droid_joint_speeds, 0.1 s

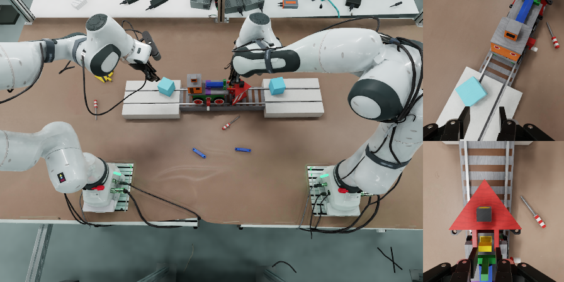R joints 56 16 -11 -115 18 138 123, 420 -51 190, -1 21 -98, -100 -2 1, 27. L joints -64 -26 37 -151 9 144 28, 397 280 264, 14 -28 -95, -90 -44 -1, 41. Camera -248 14 1157, 36 2 -93, 1 -100 -2

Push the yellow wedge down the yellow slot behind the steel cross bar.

[0.03, 0.01, -0.02, 0.02, 0.02, -0.04, -0.01, 0.69, 0.00, 0.00, 0.00, 0.00, 0.00, 0.00, 0.00, 0.53]
